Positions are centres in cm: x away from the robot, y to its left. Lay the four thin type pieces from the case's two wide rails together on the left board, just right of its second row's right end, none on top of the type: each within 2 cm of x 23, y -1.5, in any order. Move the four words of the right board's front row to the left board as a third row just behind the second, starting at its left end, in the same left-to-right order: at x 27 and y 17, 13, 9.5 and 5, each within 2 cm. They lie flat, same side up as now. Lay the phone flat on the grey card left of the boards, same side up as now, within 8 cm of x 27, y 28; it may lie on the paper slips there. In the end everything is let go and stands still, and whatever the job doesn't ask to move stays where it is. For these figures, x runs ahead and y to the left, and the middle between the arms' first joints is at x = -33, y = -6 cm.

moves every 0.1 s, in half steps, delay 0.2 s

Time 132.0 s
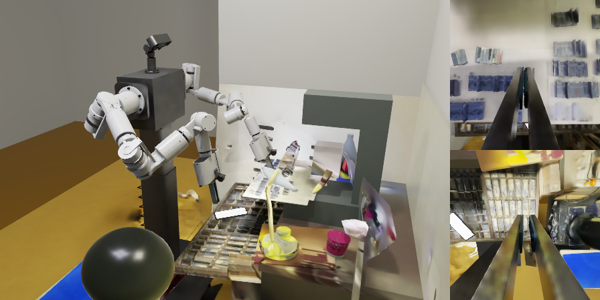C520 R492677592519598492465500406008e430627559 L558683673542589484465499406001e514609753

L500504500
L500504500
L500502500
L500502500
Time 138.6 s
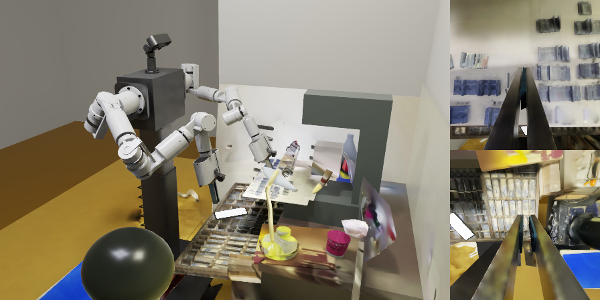C520 R492677592519598492465500406008e430627559 L557682667543589483465499406000e510603746

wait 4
L500500503
L502500504
L502500504
L500500503
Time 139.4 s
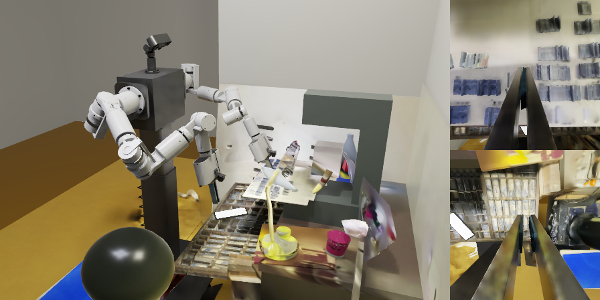C520 R492677592519598492465500406008e430627559 L557682667543589483465499406000e510602747

L502500504
L501500506
L501500506
L502500504
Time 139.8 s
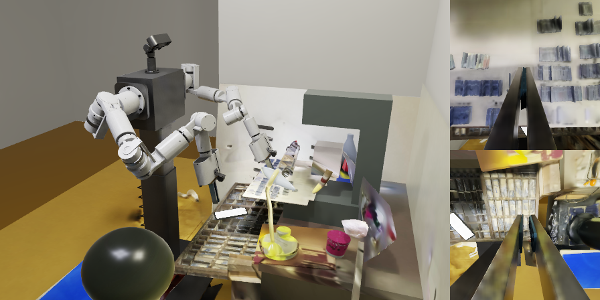C520 R492677592519598492465500406008e430627559 L558682667543589483465499406000e511602747

L502500504
L501500506
L501500506e502488501
Le501488498
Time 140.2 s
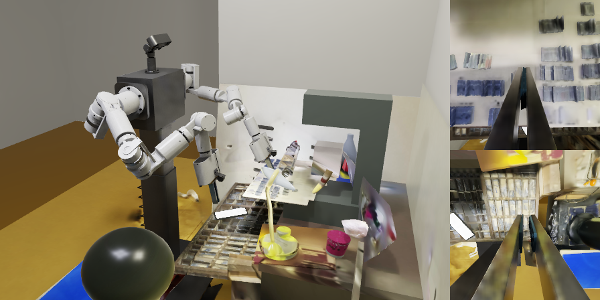C520 R492677592519598492465500406008e430627559 L558682668543589483465499406000e512602748

hold
hold
hold
hold
